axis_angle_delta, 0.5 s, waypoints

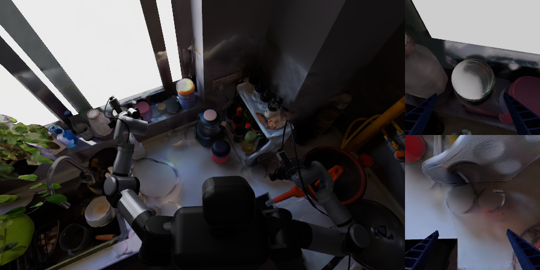R 318 -352 170, 45 16 -88, 34 -94 0, 103. L 628 461 314, 67 45 -59, 55 -84 -1, 101. Camera -88 41 1352, 48 0 -88, -5 -100 -2

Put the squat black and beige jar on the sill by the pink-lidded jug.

right position: 0.0 0.0 0.0; gripper: 10.3
left position: -4.0 -2.7 4.6; rotation: 0.09 -0.82 -0.56 0.7; gripper: 10.2
